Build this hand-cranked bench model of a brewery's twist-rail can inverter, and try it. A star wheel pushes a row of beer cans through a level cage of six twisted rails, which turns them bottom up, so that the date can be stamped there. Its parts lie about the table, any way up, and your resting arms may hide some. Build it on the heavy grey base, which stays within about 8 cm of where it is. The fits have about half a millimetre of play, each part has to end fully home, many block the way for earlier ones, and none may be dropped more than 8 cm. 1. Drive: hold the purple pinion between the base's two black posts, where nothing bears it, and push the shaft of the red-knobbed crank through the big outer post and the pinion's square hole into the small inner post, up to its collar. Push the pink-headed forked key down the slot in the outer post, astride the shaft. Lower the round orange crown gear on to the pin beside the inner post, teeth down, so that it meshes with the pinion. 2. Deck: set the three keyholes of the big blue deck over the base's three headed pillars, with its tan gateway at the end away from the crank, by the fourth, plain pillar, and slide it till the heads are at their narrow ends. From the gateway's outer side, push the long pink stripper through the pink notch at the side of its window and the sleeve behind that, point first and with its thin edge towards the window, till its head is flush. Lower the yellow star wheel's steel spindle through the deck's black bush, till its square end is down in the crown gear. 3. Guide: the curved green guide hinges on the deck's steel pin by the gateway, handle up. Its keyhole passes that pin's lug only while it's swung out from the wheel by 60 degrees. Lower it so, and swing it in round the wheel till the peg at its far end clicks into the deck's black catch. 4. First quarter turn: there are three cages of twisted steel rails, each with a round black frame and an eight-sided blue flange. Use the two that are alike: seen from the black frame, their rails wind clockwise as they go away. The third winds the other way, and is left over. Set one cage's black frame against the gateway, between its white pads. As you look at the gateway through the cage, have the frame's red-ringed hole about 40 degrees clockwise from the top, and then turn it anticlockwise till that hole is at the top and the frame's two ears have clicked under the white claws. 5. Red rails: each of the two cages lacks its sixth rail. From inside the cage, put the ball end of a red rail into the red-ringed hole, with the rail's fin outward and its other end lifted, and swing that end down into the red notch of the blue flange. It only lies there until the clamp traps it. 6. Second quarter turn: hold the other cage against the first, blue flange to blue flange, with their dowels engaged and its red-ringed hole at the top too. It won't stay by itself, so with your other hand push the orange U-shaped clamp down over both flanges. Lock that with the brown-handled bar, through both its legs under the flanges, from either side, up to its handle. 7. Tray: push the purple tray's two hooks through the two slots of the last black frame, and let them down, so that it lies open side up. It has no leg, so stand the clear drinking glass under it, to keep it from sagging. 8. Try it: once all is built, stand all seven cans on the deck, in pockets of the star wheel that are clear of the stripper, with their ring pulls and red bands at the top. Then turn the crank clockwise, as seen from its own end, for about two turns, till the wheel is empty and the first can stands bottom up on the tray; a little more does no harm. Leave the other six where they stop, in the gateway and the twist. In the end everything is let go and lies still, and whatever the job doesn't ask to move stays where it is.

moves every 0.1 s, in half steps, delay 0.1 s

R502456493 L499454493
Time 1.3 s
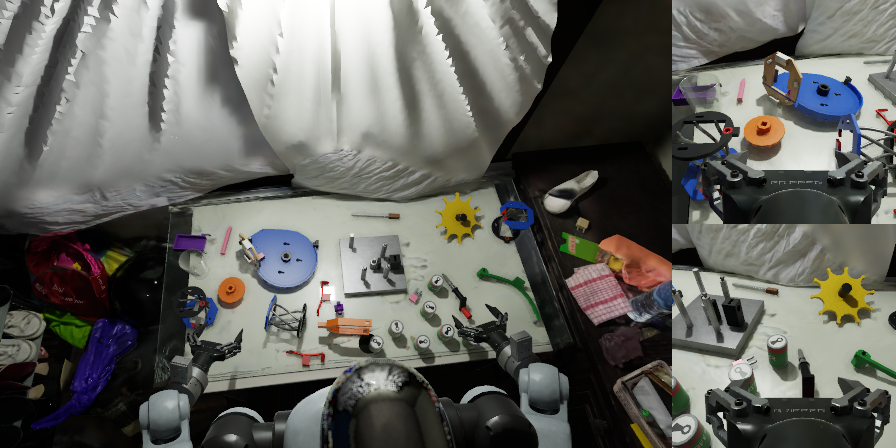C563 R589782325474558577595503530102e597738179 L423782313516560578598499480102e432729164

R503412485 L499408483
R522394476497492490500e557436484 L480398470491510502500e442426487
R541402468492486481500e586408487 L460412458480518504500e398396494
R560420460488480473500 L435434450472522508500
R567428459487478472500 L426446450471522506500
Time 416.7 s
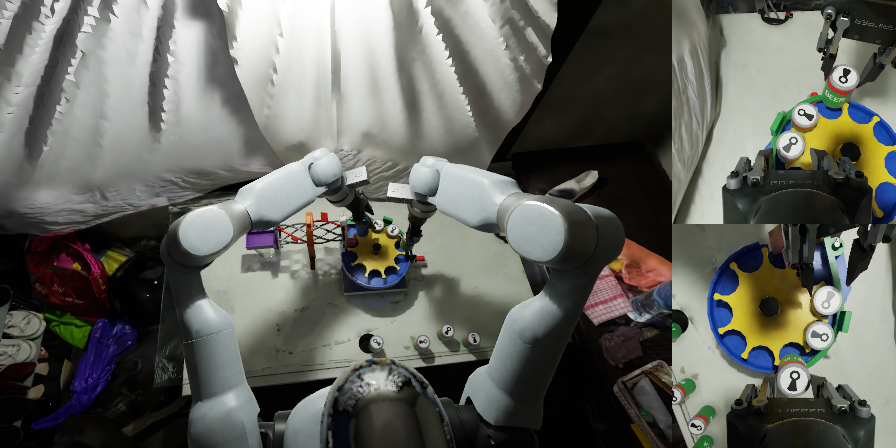C563 R547762364497600501520500598040e583628305 L529764382547588504506501400045e435663317

R499500508
hold
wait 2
R503504500
R506506500
R504510502
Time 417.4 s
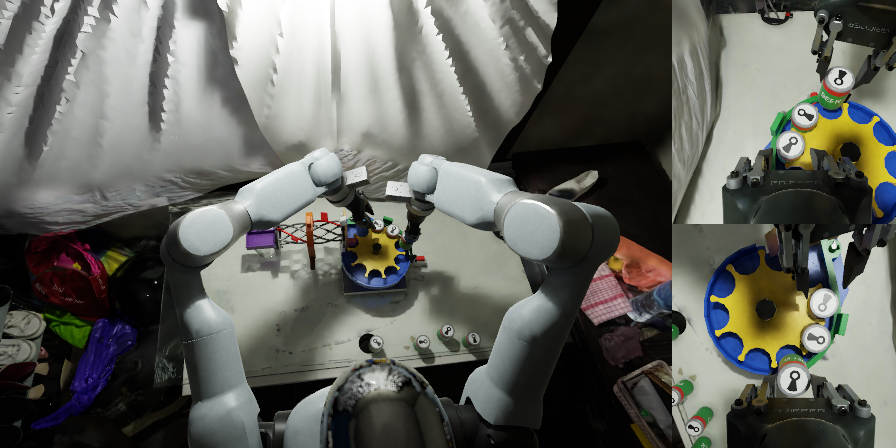C563 R547762365497600501520500598040e582629306 L529764382547588504506501400045e435663317

R504510502
R503512500
R501512502
R500508500
hold
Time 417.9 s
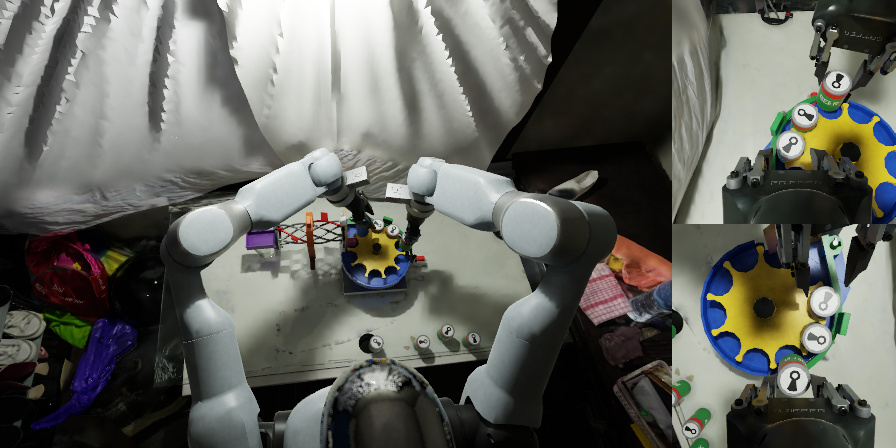C563 R547765365498600501520500598040e582630307 L529764382547588504506501400045e435663317

R494500500
R490500498
R490500498
R489500496
R489500496
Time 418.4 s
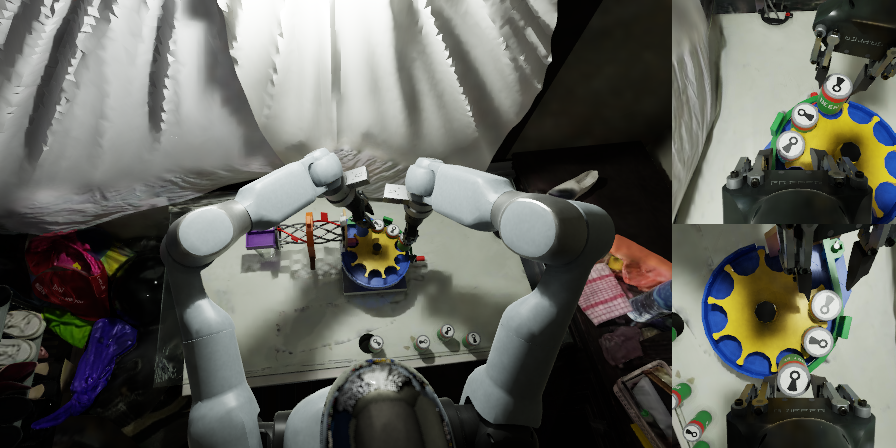C563 R546764365497600501520500598040e582630307 L529764382547588504506501400045e435663317

R489502496e504502502
R494504500
R499504498
R500508500
R500510500
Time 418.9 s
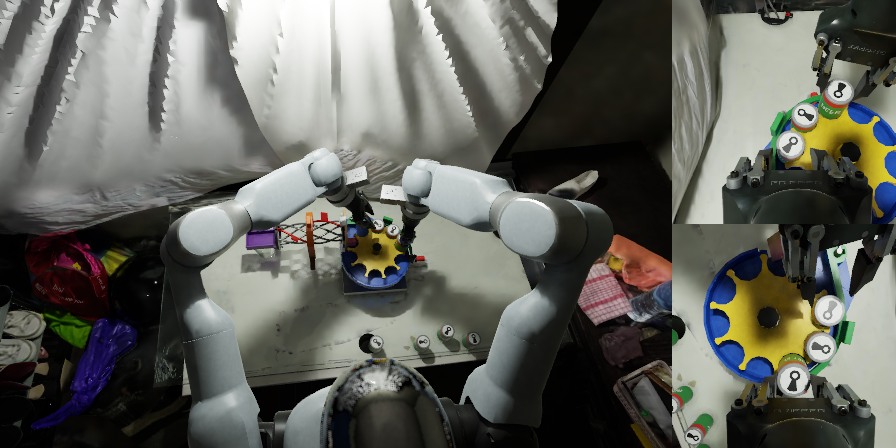C563 R544765364497600501520500598040e582630308 L529764382547588504506501400045e435663317

R502514499
R500512500
R499514498
R500512500
R499512498
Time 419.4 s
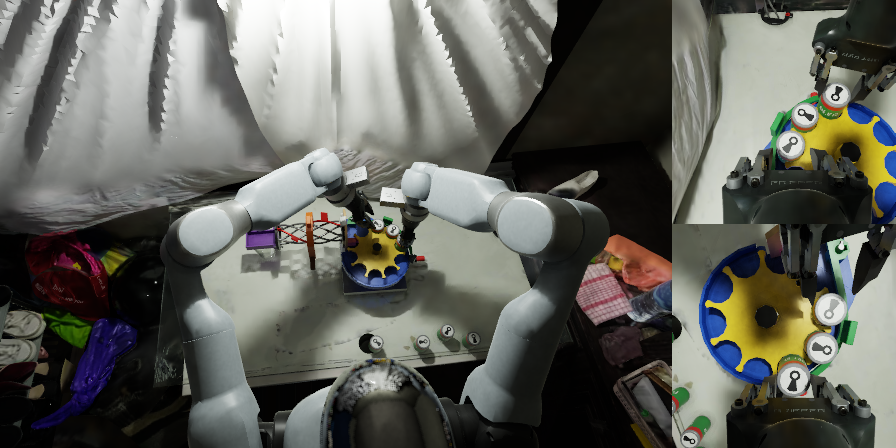C563 R545768365498600501520500598040e582632309 L529764382547588504506501400045e435663317

R500512500
R499512498
R499514498
R500514500
R499512498
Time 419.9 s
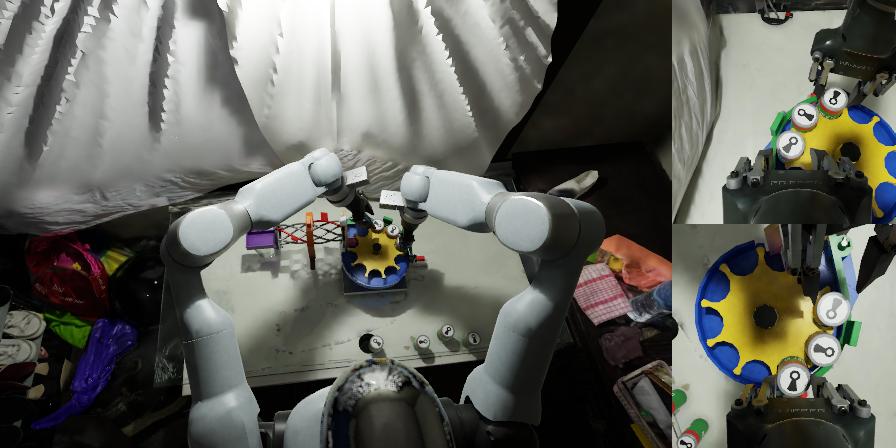C563 R545772364498600501520500598040e582633311 L529764382547588504506501400045e435663317

R500508500
R500504500
hold
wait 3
R500500500500500500514 L500470500
R500500500500500500505 L500440500
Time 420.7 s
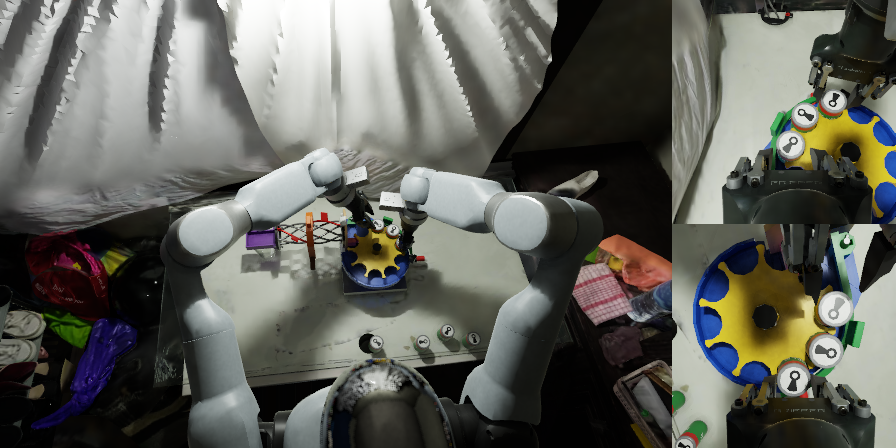C563 R545773364497600501520500598040e582634311 L529763382547588503506501400045e435662317

L501452504
R499474498 L500454503501500502500
R499446496 L497444500
R492444475500490503500 L500452506
R486458449501480504500 L501482504
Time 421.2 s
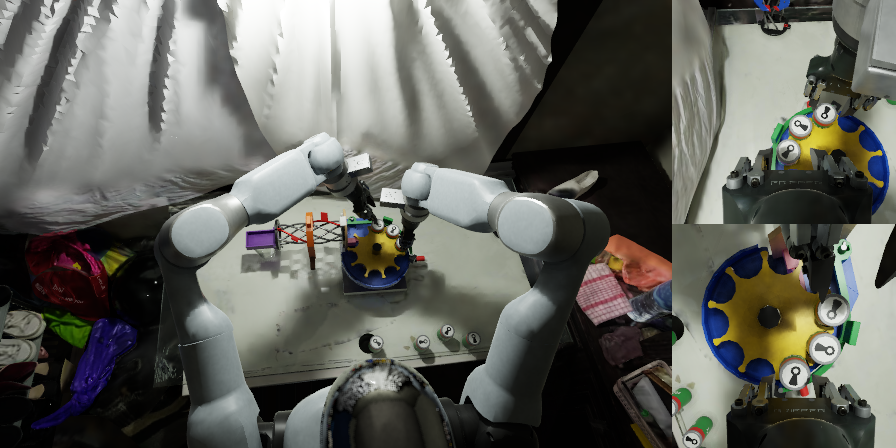C563 R544765363496600501518500598045e583630307 L529748383546589504505502400045e435656315

R486474443498482504500
R484486440498480504509
R483494433498476504509
R479496426498476504507e533490474 Le507486496
R481504427498476504500e537498482 Le509484495
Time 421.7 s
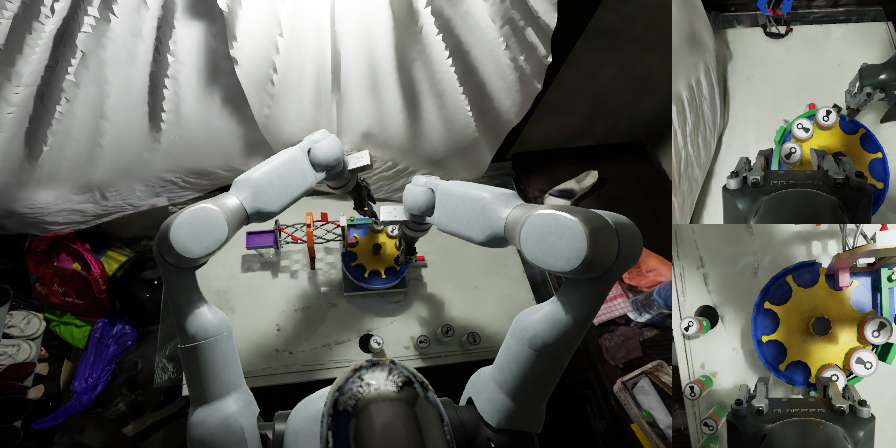C563 R541762348493600499500501600052e586625300 L529748382546589504506501400045e435655314

R478514427498476507500 L497500503
R479518426498476504500
R490510454498486501500
R489514457500486503500e517506501
R486524449501480504500e522512505
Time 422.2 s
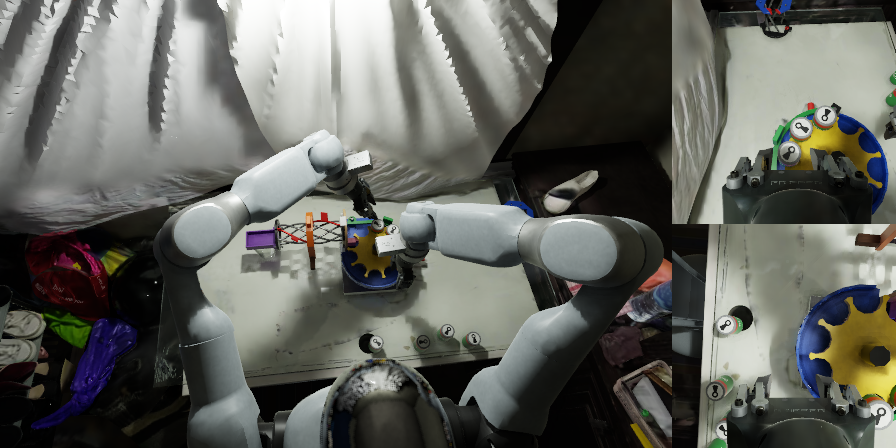C563 R537764333490599497483501598053e591624298 L529749382546589504506501400045e437653314

R481532427497476505500
R488520452497486503500
R491524455497488503500
R487532451498482504500 Le505490496
R484542432497478503500 Le505488496
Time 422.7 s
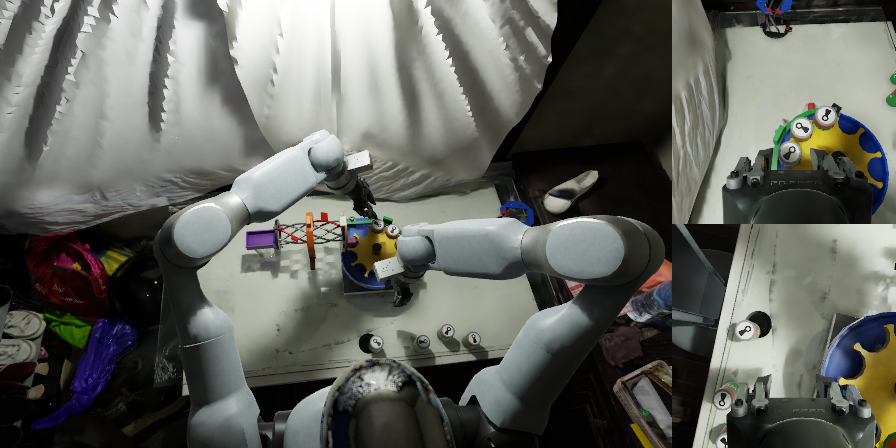C563 R534771321486599495468501595053e594627299 L529749382546589504506501400045e437653314

R491526458498486501500e510520518
R492528460497488503500e512528524
R487540456498486504500
R488546442497482503500
R494532458497488500500
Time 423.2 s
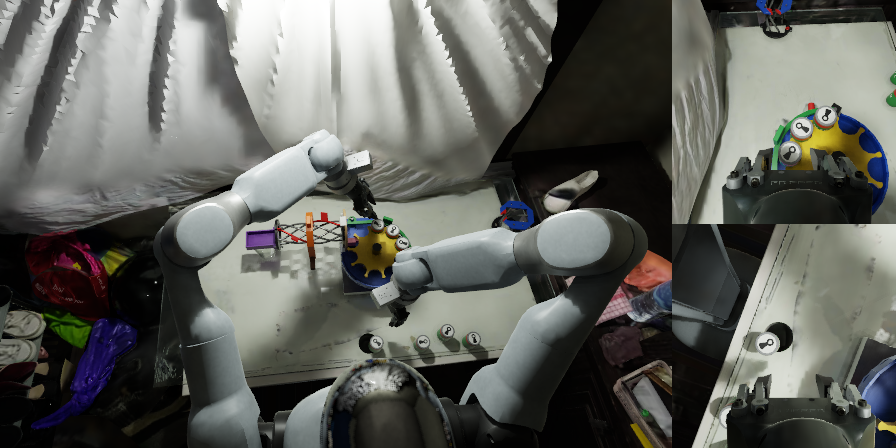C563 R531780309485598492455500589053e594632305 L529749382546589504506501400045e438652314

R494526468498490501500e502526524
R494526474500490503500e507530523
R494524471498492501500
R495520478498494501500
R496516483498494501500
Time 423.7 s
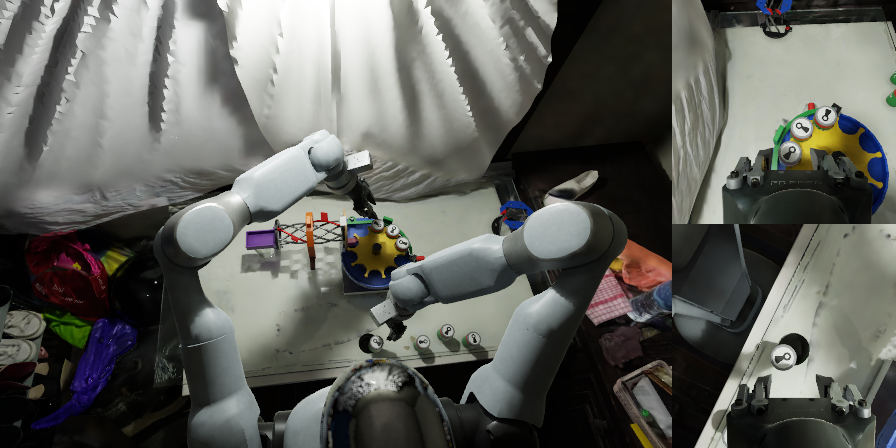C563 R530787302484598490447500585053e593638311 L529749382546589504506501400045e438652314

R497512484500494500500
R500510487
R500510487499496498500e505516512
R499510490e506518510
R497510490498496501500
